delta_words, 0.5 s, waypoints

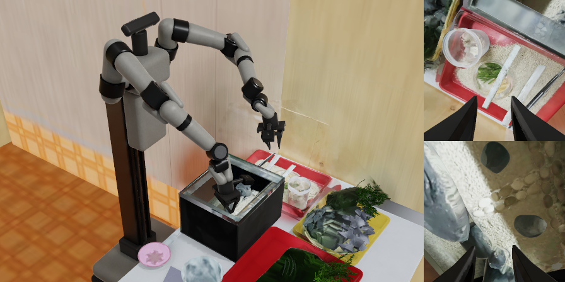R 63 1220 1342, 13 99 1, 49 -5 -87, 35. L 240 1066 1522, 19 97 -14, -96 22 19, 33. Camera 1337, 0 56 83, 100 0 0

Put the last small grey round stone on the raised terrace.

R left 39 down 30 away 36 tipaway 19 cw 21 tipleft 6 close 6 L right 0 tipaway 0 open 1
